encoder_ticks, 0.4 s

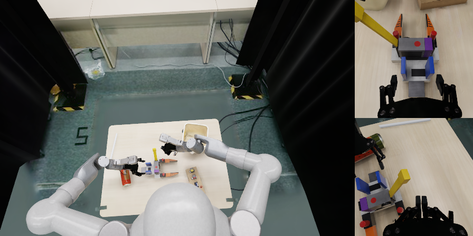R joints 76 33 -99 -93 70 25 8, 448 75 151, 24 72 -65, 95 -32 0, 2. L joints -87 68 126 -90 -51 -15 -48, 352 207 92, 2 -77 -64, -100 -3 0, 68. Camera 48 -8 1299, 46 -1 -89, -6 -100 -2
2908,2418,920,987,2849,2330,2144,2,1061,2816,3486,1023,1469,1873,1499,68

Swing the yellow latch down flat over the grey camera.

2884,2412,949,989,2864,2347,2098,2,1061,2816,3486,1023,1469,1873,1499,69
